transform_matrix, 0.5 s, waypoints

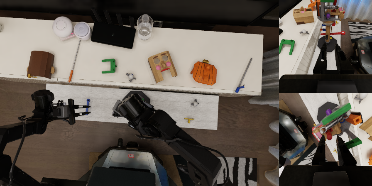R 341 -20 175, 12 23 -97, 91 -42 2, 23. L 332 179 130, 16 -95 -27, -99 -17 1, 19. Camera 384 -34 870, 5 1 -100, 8 -100 -1
right matrix: 0.400 0.908 0.123 0.341 0.879 -0.419 0.227 -0.020 0.257 0.018 -0.966 0.175; gripper: 0.023
left matrix: 0.053 -0.985 0.164 0.332 -0.262 -0.172 -0.950 0.179 0.963 0.008 -0.268 0.130; gripper: 0.019

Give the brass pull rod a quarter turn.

right matrix: 0.400 0.908 0.121 0.340 0.879 -0.418 0.230 -0.018 0.259 0.015 -0.966 0.167; gripper: 0.000
left matrix: 0.047 -0.985 0.165 0.331 -0.260 -0.171 -0.950 0.179 0.964 0.002 -0.264 0.130
